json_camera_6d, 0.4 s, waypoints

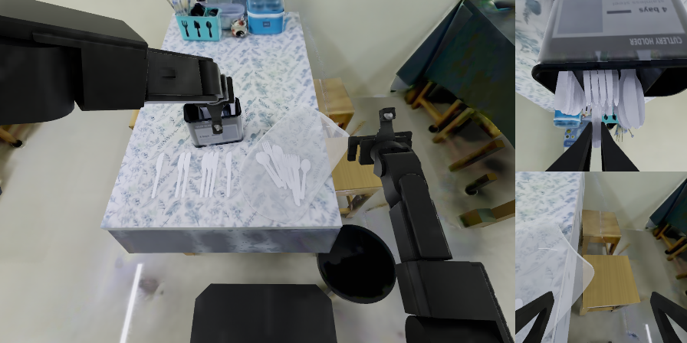R 311 -90 629, 11 -47 88, 98 -7 -16, 99. L -118 -218 668, -7 -18 98, -99 10 -5, 8. Base. Camera 652, 0 -50 -86
{"right": {"position": [0.311, -0.090, 0.629], "rotation": [-0.138, -0.880, -0.455, 0.985, -0.073, -0.158], "gripper": 0.099}, "left": {"position": [-0.118, -0.218, 0.668], "rotation": [0.090, 0.979, 0.181, -0.994, 0.100, -0.050], "gripper": 0.008}, "base": [0.000, 0.000, 0.000]}

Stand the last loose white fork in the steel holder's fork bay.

{"right": {"position": [0.311, -0.090, 0.629], "rotation": [-0.138, -0.880, -0.454, 0.985, -0.073, -0.158], "gripper": 0.099}, "left": {"position": [-0.121, -0.213, 0.678], "rotation": [0.091, 0.979, 0.182, -0.993, 0.103, -0.053], "gripper": 0.000}, "base": [0.000, 0.000, 0.000]}
